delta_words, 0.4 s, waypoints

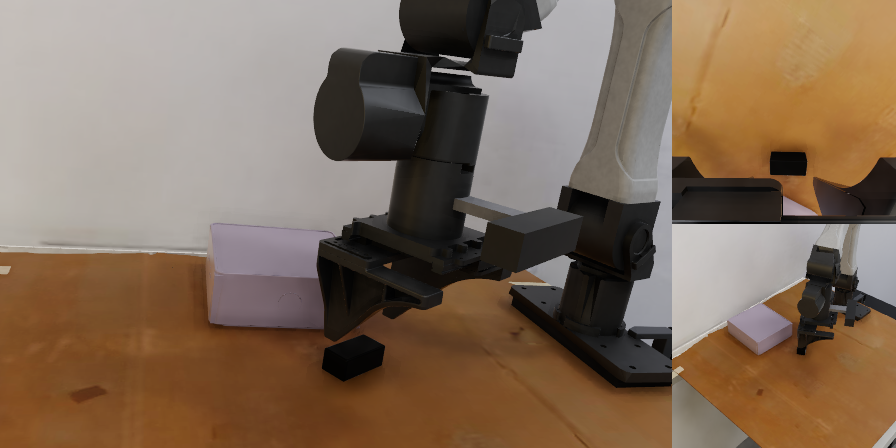R 53 210 486, 1 100 1, -68 2 -74, 73. Camera 257, 4 27 96, 99 -14 0

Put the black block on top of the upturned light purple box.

R left 4 down 31 near 4 tipaway 0 open 1
